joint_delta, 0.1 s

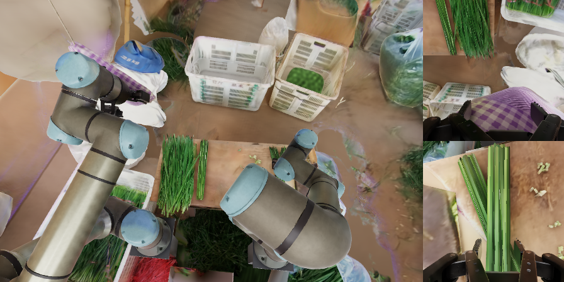R joints 56 -101 145 -135 -90 -20, 321 -307 54, 0 0 -100, 22 97 0, 51. L joints 73 -127 112 -104 -82 -15, 375 313 438, 51 0 -86, -1 100 0, 88. Camera -127 2 1028, 52 3 -85, 8 -100 1

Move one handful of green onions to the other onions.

R500527512462500500496
